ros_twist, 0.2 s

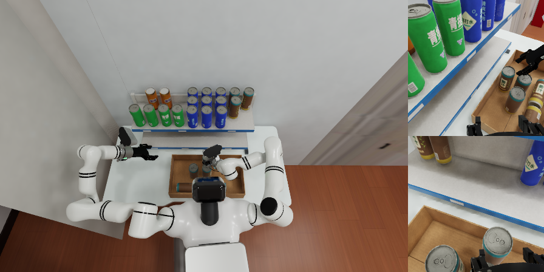R 369 -30 178, 54 20 -82, 36 -93 0, 62. L 348 270 347, 35 -57 -74, -85 -53 0, 61. Camera -150 29 1319, 51 -2 -86, -5 -100 0

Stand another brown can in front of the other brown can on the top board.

right_twist: {linear: {x: 0.056, y: 0.019, z: -0.084}, angular: {x: 0.00, y: 0.00, z: 0.00}}
right_gripper: {position: 0.062}
left_twist: {linear: {x: 0.000, y: 0.000, z: 0.000}, angular: {x: 0.00, y: 0.00, z: 0.00}}
left_gripper: {position: 0.062}
